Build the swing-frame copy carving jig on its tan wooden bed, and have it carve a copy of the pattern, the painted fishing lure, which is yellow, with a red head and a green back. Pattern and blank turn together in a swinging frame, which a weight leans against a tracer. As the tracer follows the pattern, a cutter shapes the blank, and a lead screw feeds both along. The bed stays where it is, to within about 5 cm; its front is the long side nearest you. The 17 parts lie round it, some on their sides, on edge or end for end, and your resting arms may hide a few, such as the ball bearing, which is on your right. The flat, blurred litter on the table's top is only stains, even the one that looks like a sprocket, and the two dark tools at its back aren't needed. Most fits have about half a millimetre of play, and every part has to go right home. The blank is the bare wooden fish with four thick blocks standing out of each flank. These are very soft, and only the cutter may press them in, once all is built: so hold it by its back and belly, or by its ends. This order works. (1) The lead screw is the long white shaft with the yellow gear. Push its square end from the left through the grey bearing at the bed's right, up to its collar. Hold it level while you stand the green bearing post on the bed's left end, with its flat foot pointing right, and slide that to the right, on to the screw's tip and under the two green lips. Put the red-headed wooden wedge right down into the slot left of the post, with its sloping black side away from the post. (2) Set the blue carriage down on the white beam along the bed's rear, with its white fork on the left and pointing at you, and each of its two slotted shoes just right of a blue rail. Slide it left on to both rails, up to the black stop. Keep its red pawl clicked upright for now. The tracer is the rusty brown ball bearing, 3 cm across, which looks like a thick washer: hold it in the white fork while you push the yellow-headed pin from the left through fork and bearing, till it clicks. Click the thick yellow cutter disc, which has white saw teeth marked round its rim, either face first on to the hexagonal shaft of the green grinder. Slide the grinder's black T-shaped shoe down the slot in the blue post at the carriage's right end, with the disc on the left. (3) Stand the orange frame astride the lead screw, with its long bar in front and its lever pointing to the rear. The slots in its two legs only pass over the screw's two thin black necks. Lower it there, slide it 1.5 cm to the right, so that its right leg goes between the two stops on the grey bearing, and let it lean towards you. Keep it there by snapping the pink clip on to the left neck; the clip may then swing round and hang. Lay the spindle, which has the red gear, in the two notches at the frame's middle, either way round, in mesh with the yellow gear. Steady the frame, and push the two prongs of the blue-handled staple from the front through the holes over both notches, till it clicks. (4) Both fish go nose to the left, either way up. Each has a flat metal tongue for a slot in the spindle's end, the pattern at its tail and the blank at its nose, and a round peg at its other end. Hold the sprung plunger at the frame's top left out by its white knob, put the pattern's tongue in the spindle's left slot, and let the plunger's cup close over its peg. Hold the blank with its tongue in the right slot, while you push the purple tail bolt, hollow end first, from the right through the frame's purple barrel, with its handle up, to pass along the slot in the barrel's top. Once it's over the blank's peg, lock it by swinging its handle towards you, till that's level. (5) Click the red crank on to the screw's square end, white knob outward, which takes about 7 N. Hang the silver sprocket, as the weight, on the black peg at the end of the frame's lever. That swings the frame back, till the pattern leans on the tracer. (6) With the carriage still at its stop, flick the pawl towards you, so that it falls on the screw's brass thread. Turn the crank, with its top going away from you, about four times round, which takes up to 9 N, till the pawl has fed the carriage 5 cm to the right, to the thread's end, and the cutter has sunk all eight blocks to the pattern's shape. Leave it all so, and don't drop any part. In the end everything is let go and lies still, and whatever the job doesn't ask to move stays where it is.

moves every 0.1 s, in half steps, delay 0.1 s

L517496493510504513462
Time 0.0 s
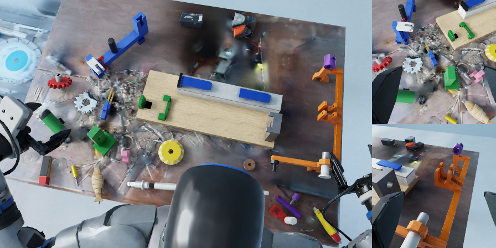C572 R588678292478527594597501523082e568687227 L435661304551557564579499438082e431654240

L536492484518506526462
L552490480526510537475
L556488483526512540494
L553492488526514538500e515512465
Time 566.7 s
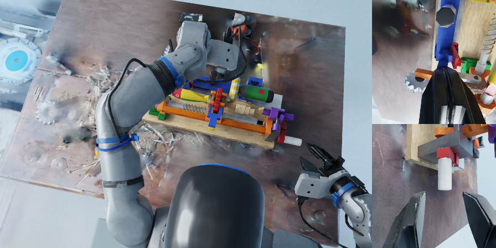C572 R568691295461553575510422561038e582666216 L505675339505598519487519403000e475631298

hold
hold
hold
hold
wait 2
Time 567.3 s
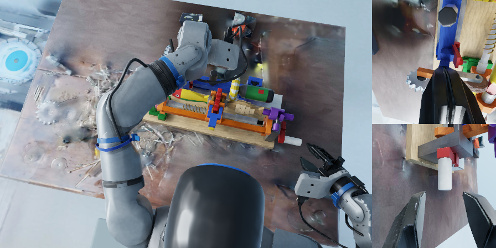C572 R568691295461553575510422561038e582666216 L505675340504598520487520403000e475631298

L499516506502498500500
L500530512506496499500
L500540510
L502538502
L503530491
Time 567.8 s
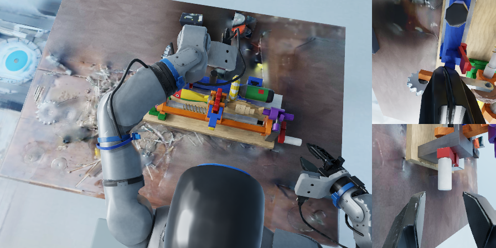C572 R568691295461553575510422561038e582666216 L505679342503597523488523403000e475633298

L502524486
L499516480
L496512476
L496510474
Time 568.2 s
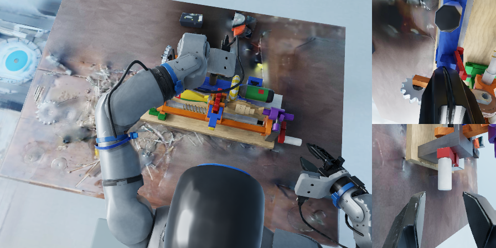C572 R568691295461553575510422561038e582666216 L504683340503597524488524404000e473634299

L498510476
L501510478
L502508486
L502508486
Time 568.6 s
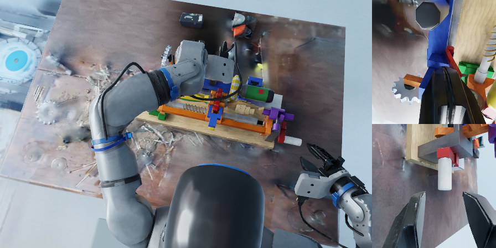C572 R568691295461553575510422561038e582666216 L504684337503597524488524404000e471634298

L500508486
L500508484
L500508484
L500508486
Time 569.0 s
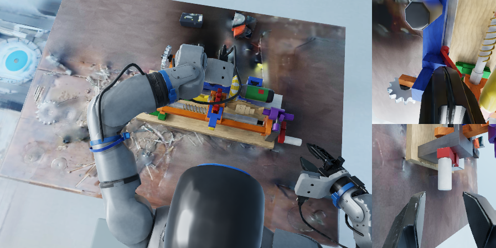C572 R568691295461553575510422561038e582666216 L503684335503597524488524404000e470634298

L500506490
L501504494
L501504496
L501504496
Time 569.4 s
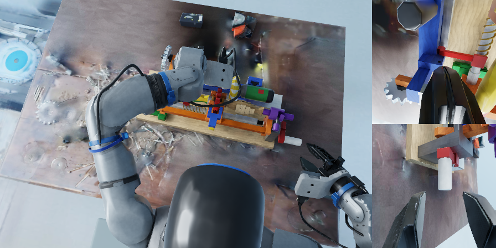C572 R568691295461553575510422561038e582666216 L503685334503597523488524404000e469634298

L501504496
L501504496
L501504496
L501504496
L501502496
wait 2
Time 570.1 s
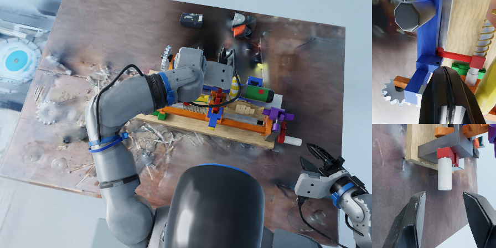C572 R568691295461553575510422561038e582666216 L503685334504597523488523403000e469634298

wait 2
L502476500
L504450501
L510436500503498491500
L512440500505496483500
